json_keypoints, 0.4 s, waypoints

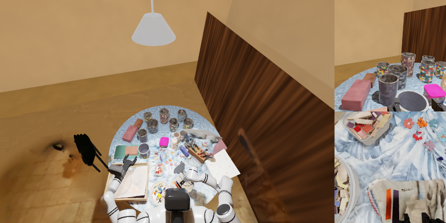R 275 -102 71, 10 8 -99, 60 -80 -1, 27. L 426 313 245, 92 -29 -28, -30 -95 2, 62. Camera -46 60 1306, 67 -3 -74, -3 -100 1
{"right": {"points": [263.5, -111.4, 190.2, 261.0, -83.0, 71.3, 289.2, -120.4, 71.0]}, "left": {"points": [315.6, 348.1, 278.4, 413.4, 274.1, 246.0, 437.7, 352.4, 244.2]}}

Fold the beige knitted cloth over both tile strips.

{"right": {"points": [302.2, -184.8, 213.4, 282.4, -162.4, 93.4, 324.2, -205.3, 93.4]}}
